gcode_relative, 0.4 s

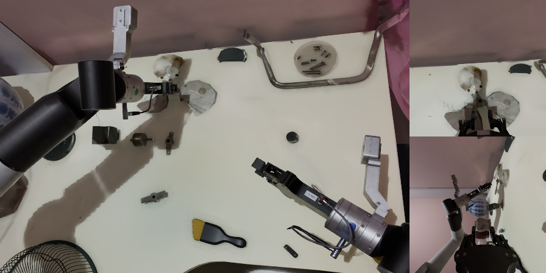R 330 -104 126, 49 87 0, 0 0 -100, 32. L 540 164 76, 50 1 -86, 1 -100 0, 29. Camera 156 -195 700, 36 32 -87, 13 -95 -29

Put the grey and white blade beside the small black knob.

T2 G91 G1 X4.6 Y0.4 Z-6.0 A-0.2 B0.2 C-0.1 S28.2
